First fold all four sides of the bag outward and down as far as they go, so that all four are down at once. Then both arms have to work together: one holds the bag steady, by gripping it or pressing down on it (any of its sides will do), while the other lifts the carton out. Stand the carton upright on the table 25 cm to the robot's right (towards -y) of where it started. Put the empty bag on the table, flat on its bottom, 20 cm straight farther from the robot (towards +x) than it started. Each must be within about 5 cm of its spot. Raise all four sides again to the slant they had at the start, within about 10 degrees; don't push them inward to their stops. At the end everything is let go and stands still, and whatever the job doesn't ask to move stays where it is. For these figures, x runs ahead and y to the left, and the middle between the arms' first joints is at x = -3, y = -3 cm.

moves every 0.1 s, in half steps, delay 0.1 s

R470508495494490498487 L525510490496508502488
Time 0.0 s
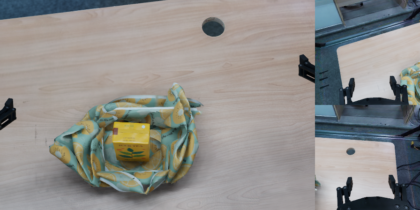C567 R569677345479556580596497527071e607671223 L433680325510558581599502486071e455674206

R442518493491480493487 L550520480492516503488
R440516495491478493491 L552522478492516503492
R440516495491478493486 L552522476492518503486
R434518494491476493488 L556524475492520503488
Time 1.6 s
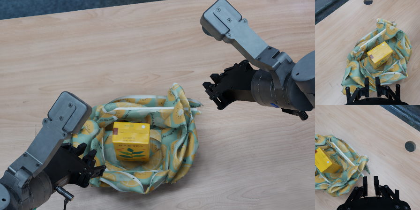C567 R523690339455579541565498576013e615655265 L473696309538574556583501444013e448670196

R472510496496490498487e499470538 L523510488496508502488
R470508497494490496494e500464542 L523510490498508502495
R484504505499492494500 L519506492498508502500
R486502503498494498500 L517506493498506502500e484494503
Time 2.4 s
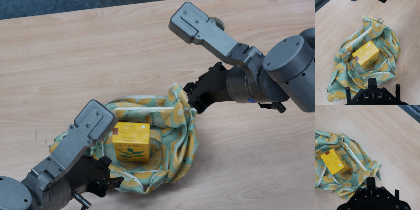C567 R514693337452582532557501582000e614647276 L480699305541576550578500437000e445669197

R494504503 L508502497
R498502504
Re503488508
Re503488508
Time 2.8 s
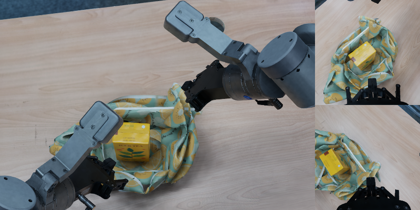C567 R513693338453583531555500583000e614644278 L481699305542577549577499436000e445669197

R504500502
hold
hold
hold
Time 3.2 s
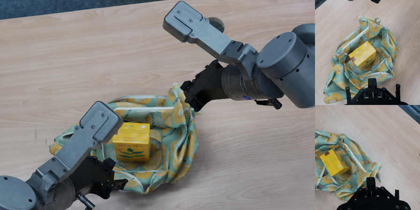C567 R513693338453583531555500583000e613644279 L481699305542577549577499436000e445669197

R488504497490512501500 L504504502
R478508496482524502500 L508508503500502502500
R469508491478528504500 L510510505
R469508491476528504500e448524502 L510512505
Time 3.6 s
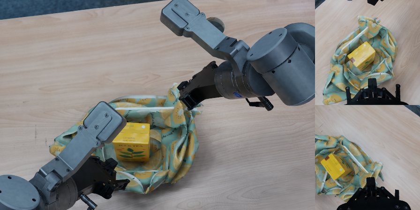C567 R511694338457585530564506576000e608648278 L482700305541577549576500435000e445669198

R469508491476528504500e457506510 L510512505
R476506500480528500500 L510512503
R470506495480528502500 L510510503498500500500
R470506495480530502500 L510510503
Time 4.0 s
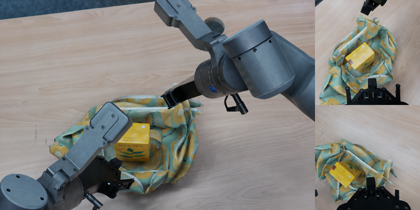C567 R506696336461589523579519559000e598651279 L484702306541577548576500435000e446669198

R470508493478530502500e476478526 L510510505
R470508493478528502500e483468533 L512512505500500502500
R480506502480528498500 L512512505
R474508498480528500500 L512510503
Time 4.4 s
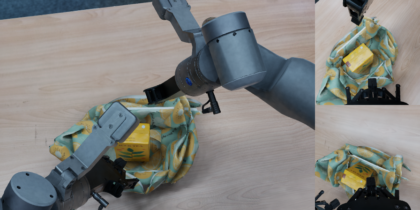C567 R500698335464592517589528536000e592649283 L486704306540578548576501435000e447670199

R468510493480528502500 L510512503498500500500
R466512493478530504500e470480518 L510512505
R469518491484518503500e480476518 L508508505
R478520498496506498500 L506506502
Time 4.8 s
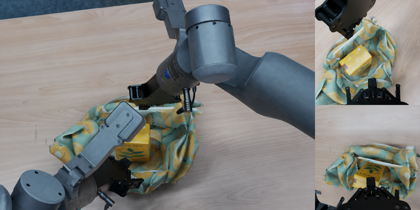C567 R494701333465593510593534513000e585648284 L487706307540579547576500435000e448671200

R478518494498504500500 L504504502e516506501
R480516494498504500500 L504504502e516506501
R486516495e491490507 L504502500
R489512493496502500500e495488510 L502504500
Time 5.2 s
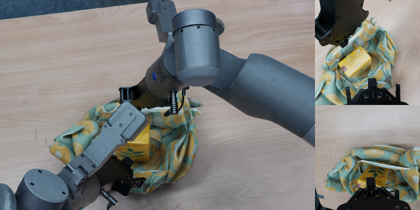C567 R490704332465593509594534509000e582647285 L488707307540579547576501435000e450671201

R492508499 L502504500
R490510499498502500500 L502504500
R486510495 L502504500
R492508497 L502504500
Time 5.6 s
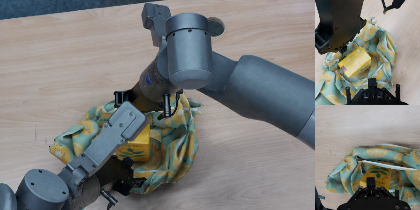C567 R488706332465594508594534508000e580645286 L488707308540579547576500435000e450671201

R496504498
hold
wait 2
R500522498500504500500 L502530498498500502500
R500542496 L502558496
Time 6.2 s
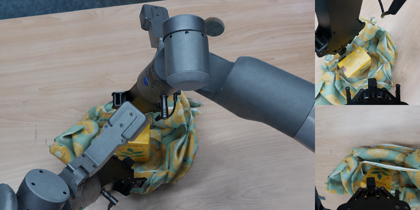C567 R487707332465593508594534507000e579646286 L488708308540579547576501435000e451672200

R502552494 L502570494
R500550496 L500566496
R501534514 L501542484
R499520530502500498500 L502520472
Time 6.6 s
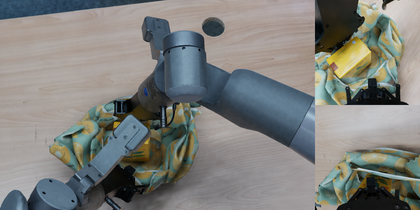C567 R488717332465593509594534506000e578647284 L488721307539579547576501435000e454672198

R500510542 L503512468
R498510542504500500500 L502512472
R501514540506500499500 L500516472
R499518538 L500518474
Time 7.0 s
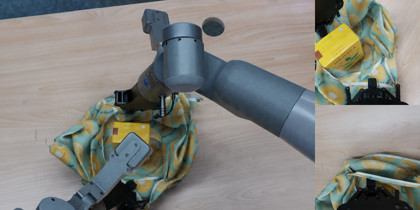C567 R487720340466593511594534506000e574645286 L489724301539579546576501435000e456671192

R497522534504500500500 L502522478
R501526534506500501500 L502524480
R502518518 L501516488
R502504504 L499506494
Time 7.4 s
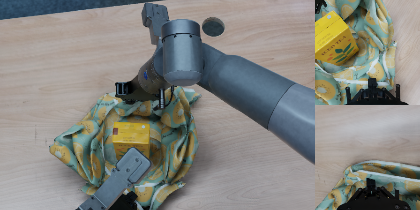C567 R487725346465593514594534508000e569643286 L489728298539579547576501435000e457670188

R504468500500496498500 L498490498
R508438499502494498500 L498476498
R508420505506492502500 L496468500
R504448502504496502500 L496478502
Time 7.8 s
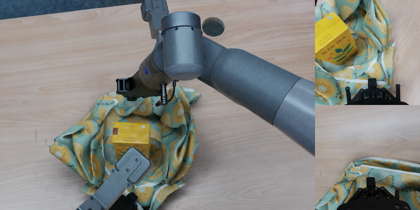C567 R488718346466593514594532511000e572642287 L489726297540579546576500435000e456670188

R514462497508484503500 L494472501
R525458490514470503500e563484513 L492458501
R539460491518466502500e573482514 L483448509500504500500
R537464491518466500500 L479450512500506500500
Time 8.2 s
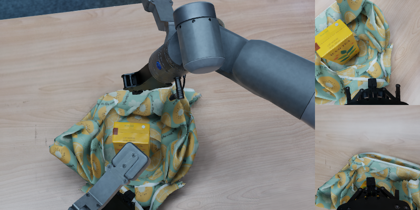C567 R492709344462591515591533527000e582640289 L488719297540580545575499434000e454669188

R535466489516464499500 L470454518502508502500
R533466489516464501500 L471458516500510502500
R531472489518466502500 L464460517500510502500
R529478486518466500500 L464460519502512502500
